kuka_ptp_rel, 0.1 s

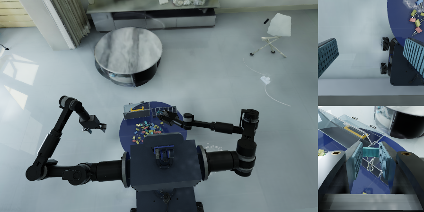R joints -34 59 -94 7 32 61, 524 -4 143, 66 53 -53, 64 -77 4, 24. L joints -17 5 -112 81 -106 152, 322 434 314, -1 -1 -100, 0 -100 1, 84. Camera -198 22 1478, 51 -2 -86, -8 -100 -2

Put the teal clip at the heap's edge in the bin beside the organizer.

R: PTP_REL {A1 -1.55, A2 2.10, A3 1.53, A4 -8.80, A5 1.04, A6 7.68}
R: GRIP(10.7)
